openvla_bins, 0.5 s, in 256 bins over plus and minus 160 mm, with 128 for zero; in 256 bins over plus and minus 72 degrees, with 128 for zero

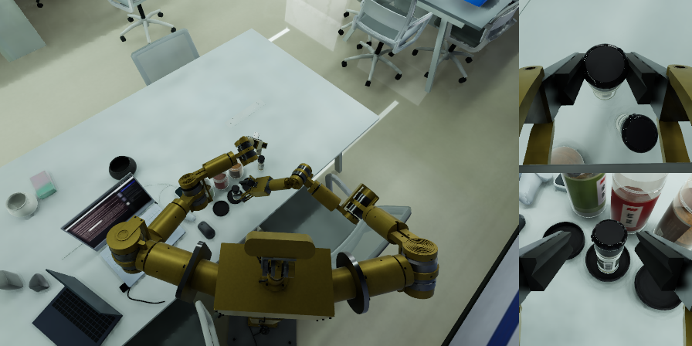R -107 84 1438, -68 12 73, 34 -82 46, 65. L -1 -162 1558, 19 -9 98, 93 32 -15, 39. Camera 1423, 1 -48 -88

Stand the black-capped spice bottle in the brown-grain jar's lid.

216 119 85 123 139 136 184 135 115 48 127 131 134 0
